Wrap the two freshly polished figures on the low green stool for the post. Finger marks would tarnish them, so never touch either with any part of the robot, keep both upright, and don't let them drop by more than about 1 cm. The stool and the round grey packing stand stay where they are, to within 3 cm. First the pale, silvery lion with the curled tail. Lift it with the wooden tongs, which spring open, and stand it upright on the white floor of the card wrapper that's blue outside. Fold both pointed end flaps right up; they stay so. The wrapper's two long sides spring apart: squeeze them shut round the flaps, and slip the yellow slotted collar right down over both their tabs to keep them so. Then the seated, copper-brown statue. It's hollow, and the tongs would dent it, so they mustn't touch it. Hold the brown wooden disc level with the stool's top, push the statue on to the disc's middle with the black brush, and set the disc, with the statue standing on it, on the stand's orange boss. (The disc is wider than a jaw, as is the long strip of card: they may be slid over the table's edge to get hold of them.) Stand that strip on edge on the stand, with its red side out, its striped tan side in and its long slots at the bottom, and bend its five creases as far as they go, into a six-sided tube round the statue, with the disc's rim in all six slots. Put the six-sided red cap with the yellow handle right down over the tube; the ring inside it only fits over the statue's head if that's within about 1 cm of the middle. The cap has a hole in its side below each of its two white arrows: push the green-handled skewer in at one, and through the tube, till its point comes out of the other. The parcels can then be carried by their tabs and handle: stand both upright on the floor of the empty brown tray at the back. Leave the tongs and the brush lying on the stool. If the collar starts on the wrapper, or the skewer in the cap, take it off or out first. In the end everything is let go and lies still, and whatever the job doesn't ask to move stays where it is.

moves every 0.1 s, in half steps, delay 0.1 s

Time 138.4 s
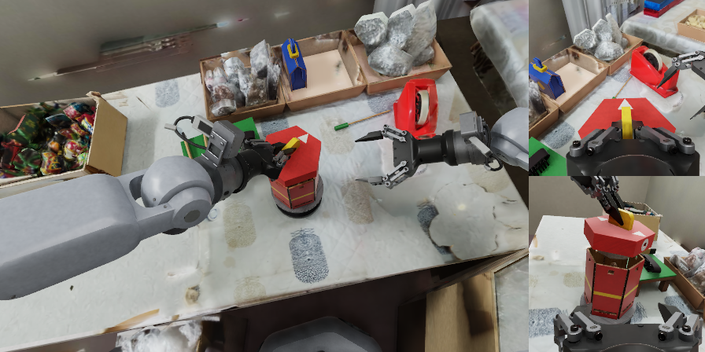C563 R522665337411543516510485598089e626597251 L491647338552564557574500432012e383559253

L502530501
L504532495
L502524499
L501520498
L500516500
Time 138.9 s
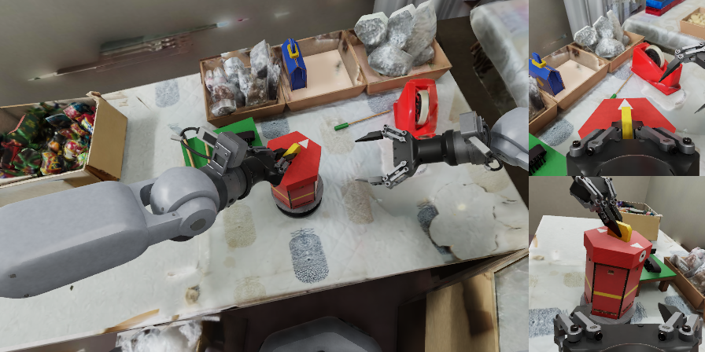C563 R522665337411543516510485598089e626597251 L491653338551563558574501433012e383562255

L500516500
L502516501
L500518500
L499520502
L499522502
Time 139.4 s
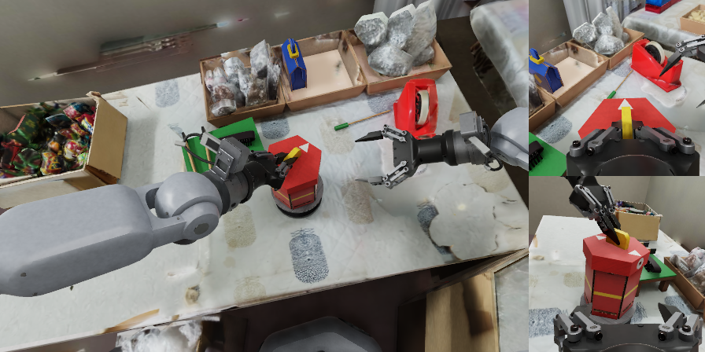C563 R522665337411544516510485598089e626597251 L491657338552563558574501433012e384564256

L501522502
L501520502
L499512502
L498506501e496510501
L498506499
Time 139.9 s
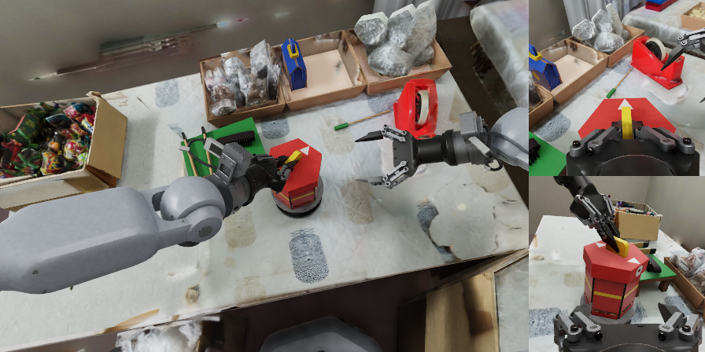C563 R522665337411543516510485598089e626597251 L491661338552563558574501433012e384566258

L498506499
L498506499
L498506499
L498506499
L498504499
L498504499
L498506499
L498506499
L498504499
L498504499
R501502504510496495460 L498506499
R503504511518494489460 L498506499
